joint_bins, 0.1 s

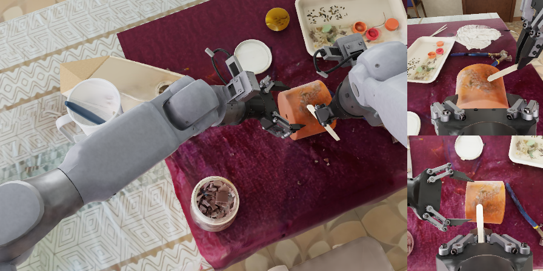R joints -78 -74 9 116 151 -32 -15, 382 -372 165, 17 -1 -98, -3 -100 0, 10. L joints 154 90 -105 -70 -76 20 24, 445 -356 107, -7 -79 -61, -100 9 0, 89. Camera 154 -20 1065, 30 -13 -94, -39 -92 0

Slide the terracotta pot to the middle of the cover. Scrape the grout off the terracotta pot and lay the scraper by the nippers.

128 128 128 128 128 128 128 0 129 128 129 129 129 127 128 253
